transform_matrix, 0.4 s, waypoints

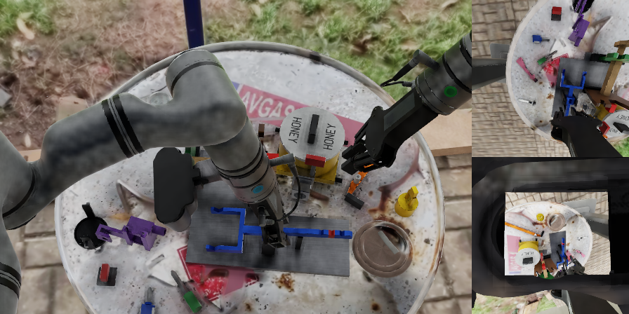R 394 -105 204, -12 51 -85, -97 12 21, 15. L 341 -21 95, -1 -30 -95, 100 7 -3, 26. Camera 12 29 846, 51 2 -86, 4 -100 0
right matrix: -0.214 -0.969 -0.123 0.394 -0.851 0.123 0.510 -0.105 -0.479 0.214 -0.851 0.204; gripper: 0.015
left matrix: -0.077 0.997 -0.011 0.341 0.951 0.070 -0.301 -0.021 -0.300 -0.034 -0.953 0.095; gripper: 0.026

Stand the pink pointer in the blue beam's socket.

right matrix: -0.214 -0.969 -0.122 0.394 -0.851 0.124 0.510 -0.105 -0.480 0.213 -0.851 0.204
left matrix: -0.553 0.833 0.009 0.267 0.830 0.552 -0.073 0.013 -0.066 -0.033 -0.997 0.102; gripper: 0.027
